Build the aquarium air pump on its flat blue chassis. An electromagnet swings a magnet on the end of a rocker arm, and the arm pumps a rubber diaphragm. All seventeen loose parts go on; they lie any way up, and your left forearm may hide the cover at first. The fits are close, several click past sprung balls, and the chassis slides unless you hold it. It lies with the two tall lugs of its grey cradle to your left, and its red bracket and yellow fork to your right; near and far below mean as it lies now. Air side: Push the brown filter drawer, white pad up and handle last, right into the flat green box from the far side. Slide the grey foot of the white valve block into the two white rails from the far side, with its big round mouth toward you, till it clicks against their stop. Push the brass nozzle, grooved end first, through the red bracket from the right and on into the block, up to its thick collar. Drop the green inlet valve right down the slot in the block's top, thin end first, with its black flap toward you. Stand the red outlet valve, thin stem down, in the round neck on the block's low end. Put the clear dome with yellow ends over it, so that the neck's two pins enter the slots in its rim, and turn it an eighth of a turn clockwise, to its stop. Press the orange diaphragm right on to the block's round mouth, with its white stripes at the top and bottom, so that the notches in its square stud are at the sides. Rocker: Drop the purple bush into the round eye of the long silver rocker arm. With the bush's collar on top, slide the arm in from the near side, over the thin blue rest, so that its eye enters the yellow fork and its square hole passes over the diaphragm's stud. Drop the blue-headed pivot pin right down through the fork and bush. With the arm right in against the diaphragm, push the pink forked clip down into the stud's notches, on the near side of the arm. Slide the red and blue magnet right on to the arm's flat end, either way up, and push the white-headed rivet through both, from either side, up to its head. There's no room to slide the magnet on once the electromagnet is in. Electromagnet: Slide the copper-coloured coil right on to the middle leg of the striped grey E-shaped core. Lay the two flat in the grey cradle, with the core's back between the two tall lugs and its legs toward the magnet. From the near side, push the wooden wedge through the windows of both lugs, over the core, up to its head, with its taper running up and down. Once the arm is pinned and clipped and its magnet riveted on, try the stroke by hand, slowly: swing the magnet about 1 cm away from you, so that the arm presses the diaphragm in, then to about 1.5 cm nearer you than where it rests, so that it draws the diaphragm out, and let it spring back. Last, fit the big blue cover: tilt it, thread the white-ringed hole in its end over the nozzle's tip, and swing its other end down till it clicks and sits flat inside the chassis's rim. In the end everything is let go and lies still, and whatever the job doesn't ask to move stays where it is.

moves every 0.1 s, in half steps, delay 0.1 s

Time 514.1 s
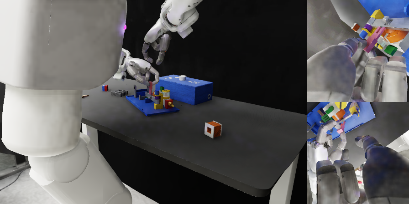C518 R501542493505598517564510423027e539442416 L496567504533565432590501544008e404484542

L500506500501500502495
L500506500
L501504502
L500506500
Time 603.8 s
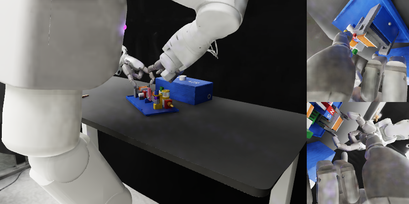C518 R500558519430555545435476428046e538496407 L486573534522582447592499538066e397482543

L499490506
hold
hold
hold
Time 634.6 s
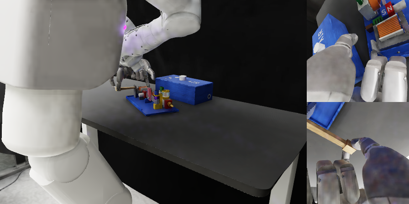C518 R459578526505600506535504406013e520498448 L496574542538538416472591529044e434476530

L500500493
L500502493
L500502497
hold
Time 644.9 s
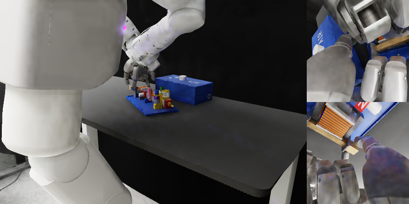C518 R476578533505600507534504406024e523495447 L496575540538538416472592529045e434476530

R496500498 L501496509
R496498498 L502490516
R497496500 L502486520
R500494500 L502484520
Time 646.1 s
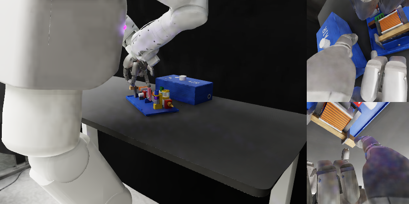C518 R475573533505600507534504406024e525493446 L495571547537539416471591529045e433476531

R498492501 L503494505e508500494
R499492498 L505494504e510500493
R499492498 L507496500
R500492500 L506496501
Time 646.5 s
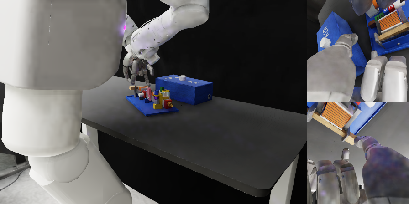C518 R475571533505600507534504406024e525492446 L495570547537539415471591529045e434476531

R499492498 L506496501
R499494498 L504496502
R500494500 L504498502
R497492500
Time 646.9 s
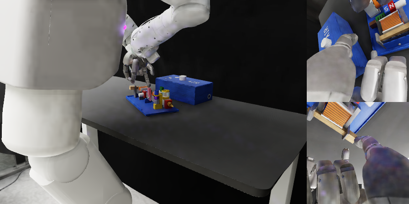C518 R475570533505600507534504406024e526491446 L495570548538538416472591529045e434476531

R497492500
R500494500
R500494500
R499492498
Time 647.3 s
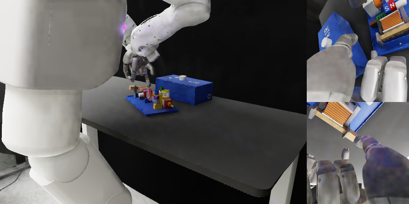C518 R475568533505600507534504406024e526491445 L496570548538538416472591529045e434476531

R499492498
R499496498
hold
hold
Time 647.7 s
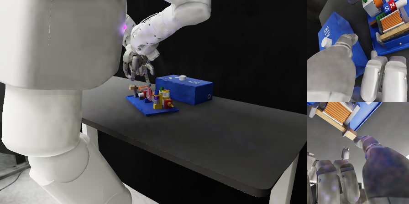C518 R475567532505600507534504406024e527490445 L496570548538538416472591529045e434476531

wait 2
R507500493496504505500e504504492
R532502473485516518500e519516465
R562504446474530536500e533532428
R588502421469540546500e540538396
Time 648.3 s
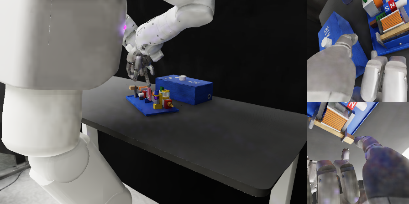C518 R480567528494600499525500403024e529492439 L496570548538538416472591529045e434476531

R606496401468544552500e538534373
R618484390472544554500e530524362
R618470386477542551500e518510362
R606464394485536542500e510496378
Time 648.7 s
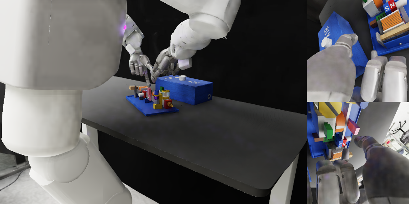C518 R503563507453587486496482402024e536498413 L496570548538538416472591529045e434476531

R584466414492526530500e505490406
R550476446494514516500e500492444
R517492479499504506500e501496480
R502500496
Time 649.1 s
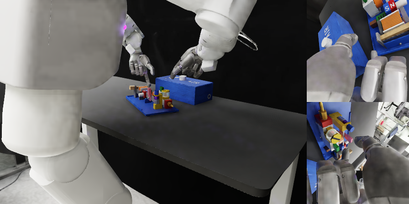C518 R518557492435575490485475404024e537497395 L496570548538538416472591529045e434476531

hold
hold
hold
R500504497499506508500e497506495
R508518484494524526500e487518478
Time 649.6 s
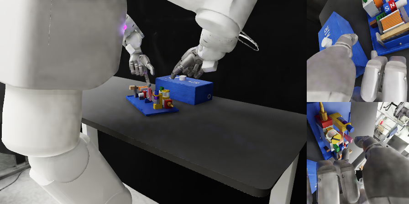C518 R518557492434575491484475405024e537498394 L496570548538538416472591529045e434476531

R522534465491542546500e476530458
R538548449489554554500e468534447
R551552440488558552500e466528445
R551548440490552541500e471520452
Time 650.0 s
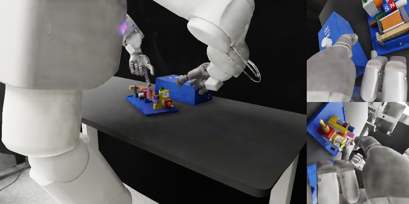C518 R525564484413547514464460416024e532503387 L496570548538538416472591529045e434476531

R534532459493532525500e480510468
R512514482496512508500e492504489
hold
hold
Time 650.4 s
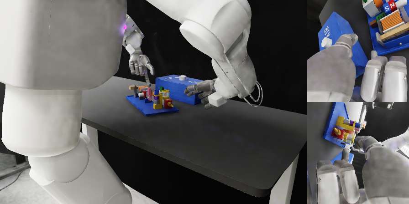C518 R531570477411535530455450426024e528506381 L496570548538538416472591529045e434476530

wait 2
L500500500501502502500e500500500
L498500501508504504500e504492499
L497502502516508508500e508480497
L502496506524514510500e511472495
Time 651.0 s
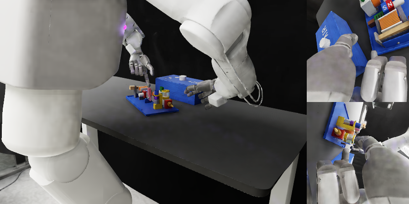C518 R531570477411535530455450426024e528506381 L495570548534543417470589534045e434474530

L502494510530520511500e513464494
L506486515536524509500e513460491
L508480519540526508500e515452490
L516472526543528506500e514450488
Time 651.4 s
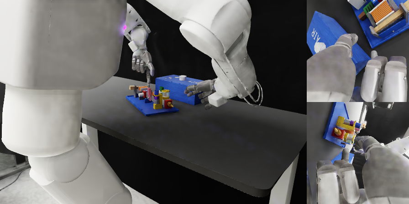C518 R531570477411535530455450426024e528506381 L495569550517565426471575559045e437466529

L521466527546530502500e512452486
L527460525544530501500e511452485
L533456523542530497500e508456484
L533456519537528496500e507460485
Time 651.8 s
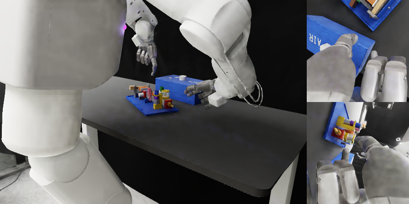C518 R531570477411535530455450426024e528506381 L499562556501587450486549586045e440456526

L532460514531524495500e505468487
L526468509524518496500e503476490
L518480505512512496500e501486494
L507492503504504499500e500494497
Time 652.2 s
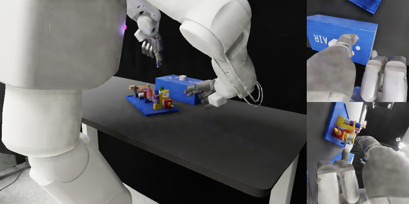C518 R531570477411535530455450426024e528506381 L505554558497595469502531595045e441450523

hold
hold
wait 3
L511500502502504496500e498502501
L534506503504516485500e501514504
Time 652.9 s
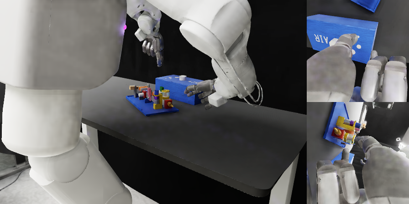C518 R531570477411535530455450426024e528506381 L506554558497596471504530595045e441450523

L559512500507530475500e500528507
L576514493510542469500e501540509
L579516481509550464500e501546509
L574514470509554464500e500548507
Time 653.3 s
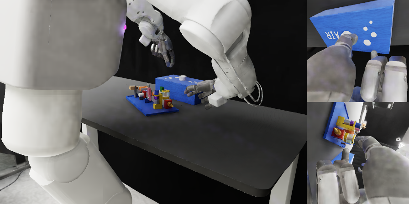C518 R531570477411535530455450426024e528506381 L520556558510597476534519592045e441456524

L561514462507554468500e499548506
L542514458507550475500e498544504
L524512464505540482500e496532505
L511508478503524490500e497520502
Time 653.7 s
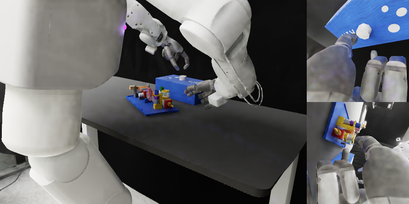C518 R531570477411535530455450426024e528506381 L532558550522594476570502571045e441465526

L501504492500508497500e498506501
hold
hold
hold
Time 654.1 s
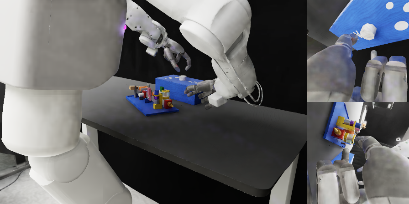C518 R531570477411535530455450426024e528506381 L533559548523594475575500567045e441468526

hold
L500512497
L503524493
L501528492
L503526493
L503528493
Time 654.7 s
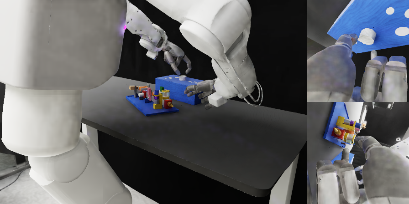C518 R531570477411535530455450426024e528506381 L533563547523594475575500567045e441471525

L501518494e492522506
L502512496e489520508
L501516502
L500514497500500500494
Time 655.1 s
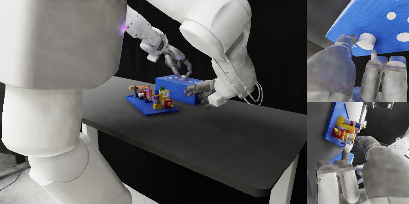C518 R531570477411535530455450426025e528506381 L534567546523594475575500567045e440476525

L499510496500500500494
L500506497
hold
L500502500500500500461
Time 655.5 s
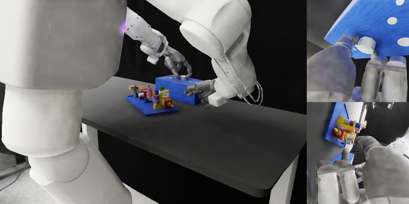C518 R531570477411535530455450426025e528506381 L534568546523594474575500567041e441478524

L500502500500500500461e493506505
L500502500500500500473e492506506
L498502501500498500473
L498500501501500502473
